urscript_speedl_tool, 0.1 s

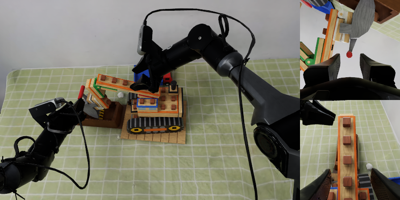R -67 492 390, -77 64 5, 5 -2 100, 54. L -256 554 347, 19 30 93, -90 44 4, 35. Camera 711, -4 84 54, 100 5 0

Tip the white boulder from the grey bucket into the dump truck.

speedl(in_tool([0.000, -0.021, 0.056, 0.04, -0.01, -0.03]), a=5) # right
rq_move(118) # right
speedl(in_tool([-0.008, 0.000, 0.016, 0.00, 0.00, 0.00]), a=5) # left
rq_move(163) # left
